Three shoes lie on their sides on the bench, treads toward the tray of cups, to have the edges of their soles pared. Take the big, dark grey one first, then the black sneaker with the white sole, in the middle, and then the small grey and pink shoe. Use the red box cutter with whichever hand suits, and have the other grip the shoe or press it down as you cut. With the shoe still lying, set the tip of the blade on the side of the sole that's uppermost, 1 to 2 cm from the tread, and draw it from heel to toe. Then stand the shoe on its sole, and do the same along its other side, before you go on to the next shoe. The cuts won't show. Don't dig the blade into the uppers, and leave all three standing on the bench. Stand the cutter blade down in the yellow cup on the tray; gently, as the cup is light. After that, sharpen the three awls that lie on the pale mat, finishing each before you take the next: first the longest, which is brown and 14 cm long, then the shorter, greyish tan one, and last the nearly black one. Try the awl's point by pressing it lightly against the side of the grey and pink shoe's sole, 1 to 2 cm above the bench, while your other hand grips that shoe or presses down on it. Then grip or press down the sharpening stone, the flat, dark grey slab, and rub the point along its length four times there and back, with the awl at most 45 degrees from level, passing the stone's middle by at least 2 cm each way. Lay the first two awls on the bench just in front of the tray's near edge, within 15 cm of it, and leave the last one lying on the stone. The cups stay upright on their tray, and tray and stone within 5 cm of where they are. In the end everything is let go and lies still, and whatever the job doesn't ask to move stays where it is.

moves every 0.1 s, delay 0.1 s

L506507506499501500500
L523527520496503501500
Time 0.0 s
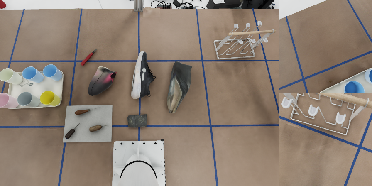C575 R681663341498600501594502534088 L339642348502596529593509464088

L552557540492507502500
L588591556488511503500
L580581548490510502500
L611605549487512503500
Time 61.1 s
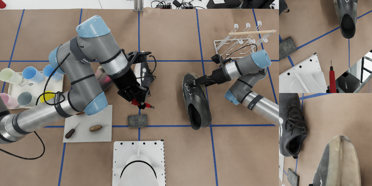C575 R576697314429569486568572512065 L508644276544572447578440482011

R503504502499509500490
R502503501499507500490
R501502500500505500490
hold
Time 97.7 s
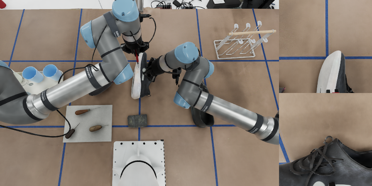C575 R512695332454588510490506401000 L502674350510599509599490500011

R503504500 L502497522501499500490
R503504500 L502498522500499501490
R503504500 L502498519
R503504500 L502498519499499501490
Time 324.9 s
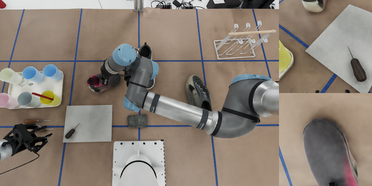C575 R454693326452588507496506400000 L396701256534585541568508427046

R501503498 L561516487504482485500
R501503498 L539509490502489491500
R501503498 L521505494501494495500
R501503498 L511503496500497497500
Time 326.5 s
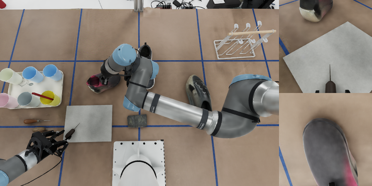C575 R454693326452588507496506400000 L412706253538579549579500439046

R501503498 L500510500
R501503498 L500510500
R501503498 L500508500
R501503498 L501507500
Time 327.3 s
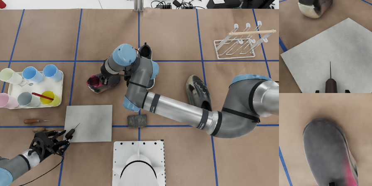C575 R454693326452588507496506400000 L412710253537579549579500439046

R501503498 L500505500
R501503498 L500505500
R501503498 L500504501
R501503498 L500504501
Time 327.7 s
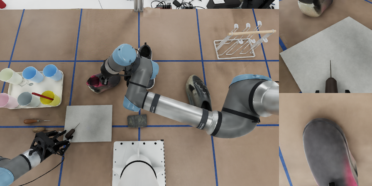C575 R454693326452588507496506400000 L412711253537579549579500439046

R502503498 L500504501
R502503498 L500504500
R501503498 L501504500
R501503498 L501504500
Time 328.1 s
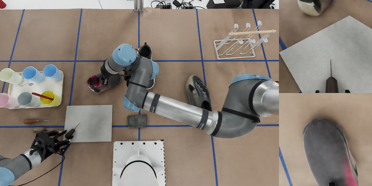C575 R454693326452587507496506400000 L412712253537579549579500439046

R501503498 L501504500
R501503498 L500504500
R501503498 L500503500
R501503498 L500502500
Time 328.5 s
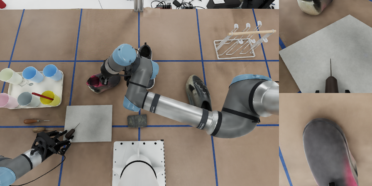C575 R454693326452587507496506400000 L412713253537579549579500439046

R501503498
R501503498
R501503498
R501503498
R502503498
R501503498
R501503498
R501503498 L500500500500499500460
R501503498 L500500500500499500460
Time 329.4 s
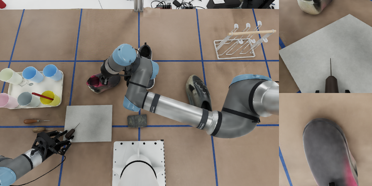C575 R454693326452587507496506400000 L412714253537579549580500439046

R501503498 L500500500500500500460
R501503498
R501503498 L501500500500500500471
R501503498 L501500500500500500473
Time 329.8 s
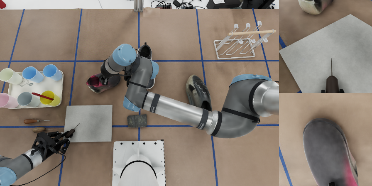C575 R454693326452587507496506400000 L412714253537579549580500440027

R501503498 L501500500500500500473
R501503498 L500500500500500500473
R501503498
R501503498
R501503498
R502503498
R502503498 L500497500
R501502498 L500493500
R501503498 L500486500
R501503498 L499479500
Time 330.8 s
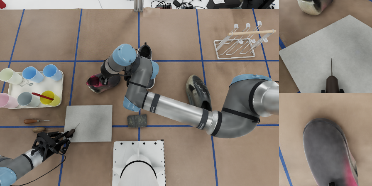C575 R454693326452587507496506400000 L412713253537579549580500440027

R501503498 L502478503500496508490
R501503498 L505479506499492515490
R501503498 L508481510499488521490
R501503498 L510483512498485526490
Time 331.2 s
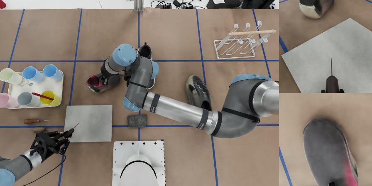C575 R454693326452587507496506400000 L413708253532581550581504442027

R501502498 L510483514498484528490
R502503498 L511482514498483529490
R501503498 L511482514498482529490
R501503498 L511481514498482529490
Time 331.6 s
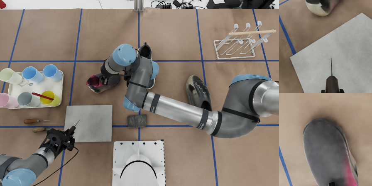C575 R454693326452587507496506400000 L416705256507586551585522452027

R501503498 L507485511498486522490
R501503498 L504488508499490515490
R501503498 L502492505499494509490
R501502498 L501495503500497504490
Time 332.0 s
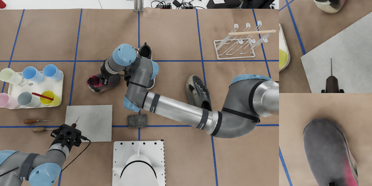C575 R454693326452587507496506400000 L418702259484586549584538462027

R501503498 L501498501
R501503498 L500499501
R501503498
R502503498
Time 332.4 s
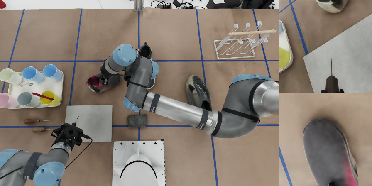C575 R454693326452587507496506400000 L418701259480585548584540463027

R501503498
R501503498
R501502498 L505503502500497498490
R501503498 L517511510502489494490
R502503498 L536521523504478488490
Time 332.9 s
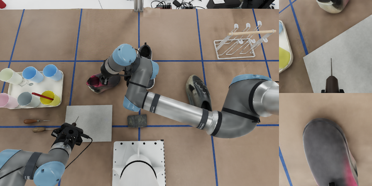C575 R454693326452587507496506400000 L419701260481586548585539465027

R502503498 L559529540507465482490
R501503498 L581531558509455476490
R501503498 L597526575511449472490
R501503498 L579518563509460478490
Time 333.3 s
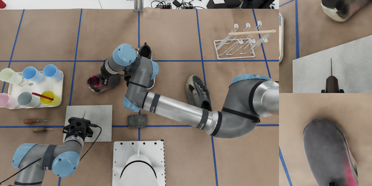C575 R454693326452587507496506400000 L434708270480586547597526494027

R501503498 L581509569509461478490
R501503498 L574501567508466480490
R501503498 L562498558507471483490
R501503498 L545497542505480488490
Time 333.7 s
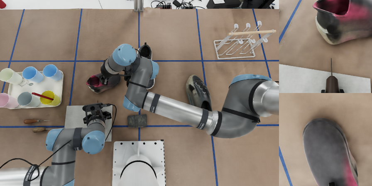C575 R454693326452587507496506400000 L453710286481586547596507527027

R502503498 L528497527503487493490
R501503498 L515499514502493496490
R501502498 L507500507501497498490
R501503498 L502500503
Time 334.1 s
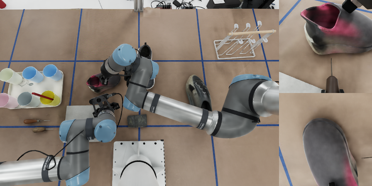C575 R454693326452587507496506400000 L460709292481586548593500537027

R501503498
R501503498
R502503498
R501503498
R501503498
R501503498 L499501500
R502503498 L499501501
R502503498 L498501502
R501503498 L497501503
R501503498 L497501503
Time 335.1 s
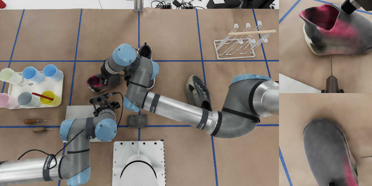C575 R454693326452587507496506400000 L460709293481586548593499537027

R501503498 L497501503
R501503498 L497501503
R501503498 L498501503
R501503498 L498501504
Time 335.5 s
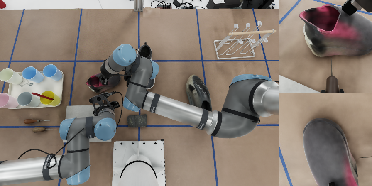C575 R454693326452587507496506400000 L459710294481586548593499537027

R501503498 L498501503
R502503498 L498501503
R501503498 L498501503
R501503498 L498501503
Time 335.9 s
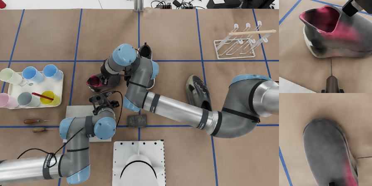C575 R454693326452587507496506400000 L459710295481586548593499537027

R501503498 L498501502
R501503498 L499501502
R501503498 L499501502
R502503498 L499500502
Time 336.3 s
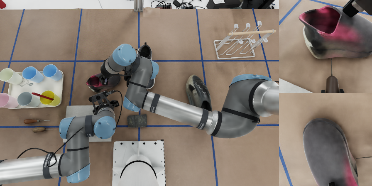C575 R454693326452587507496506400000 L459710295481586548593499537027

R502503498 L499500502
R501503498 L499500502
R501503498 L499500502
R501503498 L499501502
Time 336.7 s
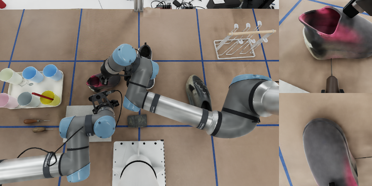C575 R454693326452587507496506400000 L458710296481586548593500537027

R502503498 L499501502
R502503498 L499501502
R502503498 L499501502
R501503498 L499500502
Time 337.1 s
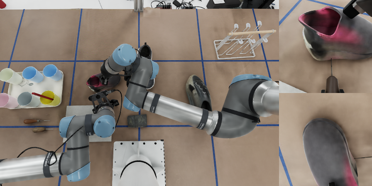C575 R454693326452587507496506400000 L458710296481586548593500537027

R501503498 L499500502
R501503498
R501503498 L499500502
R501503498 L500500500
R501503499
R502503499 L500499499
R501502499
R502502498
R502502498 L500499500
R502502498
R501502498 L500500500
R501503499 L501497496
R501503499 L503494492
R501503499 L505484486
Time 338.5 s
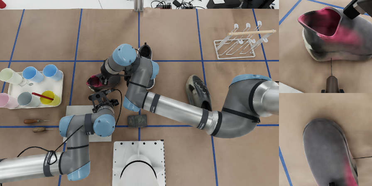C575 R454693326452588507496506400000 L458710297481586548593500537027

R501503499 L508474482
R501503499 L507461478
R501503498 L506451476
R502502498 L504459481
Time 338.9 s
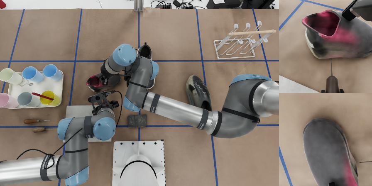C575 R454693326452587507496506400000 L459705293481586548593500537027

R502502498 L502470486
R502502498 L502482492
R502502498 L501490495
R501503499 L502495497
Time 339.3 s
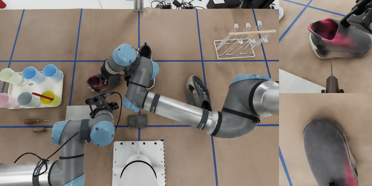C575 R454693326452587507496506400000 L459697290481586548593500537027

R501503499 L502497498
R501503499 L502498498
R501503499 L501499499
R501503499
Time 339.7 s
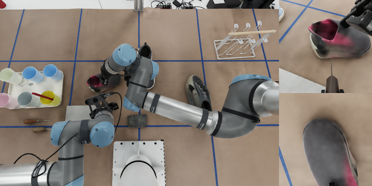C575 R454693326452587507496506400000 L460696289481586548593500537027

R501503499
R501502498
R501502498
R502495498
R502489498
R516471501502493499500
R530454505505486499500
R529458506505486499500
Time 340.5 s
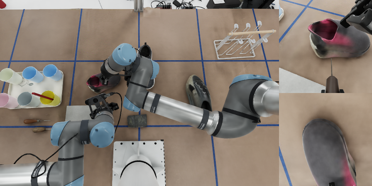C575 R455691326453588507498507400000 L460696289481586548593499537027

R524467506504489499500
R515480503502493500500
R508489502501497500500
R505494501
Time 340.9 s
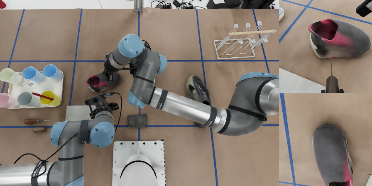C575 R461683327453588505508510401000 L460696289481586548593500537027

R503496501
R502498501
hold
hold
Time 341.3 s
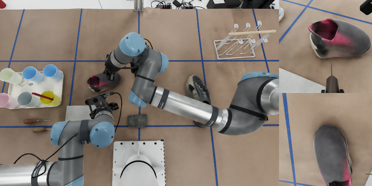C575 R462682327453588505509510401000 L460696289481586548593500537027

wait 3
R503507493501498500500
R516522473503493500500
R535543444505485499500
R557561410508477498500
R551552421507479499500
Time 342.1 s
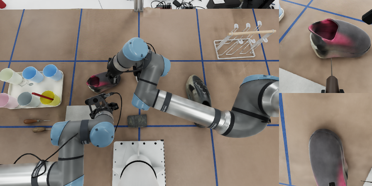C575 R465686322453588504514512402000 L460696289481586548593500537027

R568556401509474499500
R581552388511470499500
R568540407509476499500
R578534399510473499500
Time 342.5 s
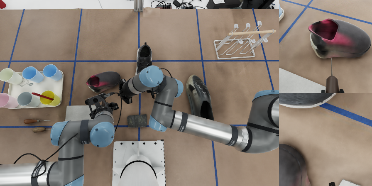C575 R481701299453588501534519408000 L460696289481586548593500537027

R581524400510473500500
R564515422508478500500
R561509428507479500500
R548503445506484500500
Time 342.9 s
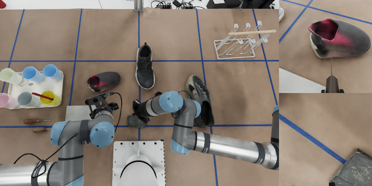C575 R501708275454589498554526420000 L460696289481586548593500537027

R533501462504489500500
R520500476503493500500
R510499486502496500500
R504499493
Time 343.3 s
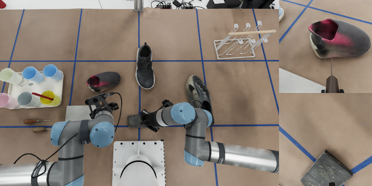C575 R509709266454589497561529426000 L460696289481586548593500537027

R502499496
R500499497
R500499498
hold
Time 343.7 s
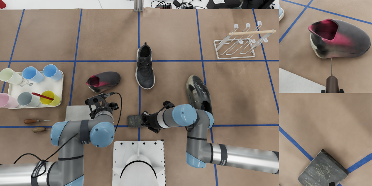C575 R510708265454589497561529427000 L460696289481586548593500537027

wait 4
R500503501
R500505501
R500507502
R500508502
R500508502
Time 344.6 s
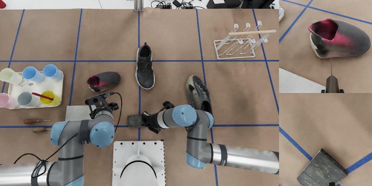C575 R510709265454589497562529427000 L460696289481586548593500537027

R500507502
R500506502
R500506502
R500505502
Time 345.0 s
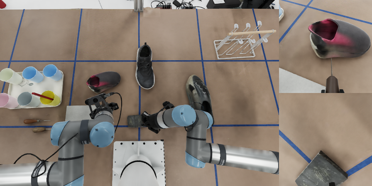C575 R510711265454589497562529427000 L460696289481586548593500537027

R500504502
R500504501
R500504501
R500504501
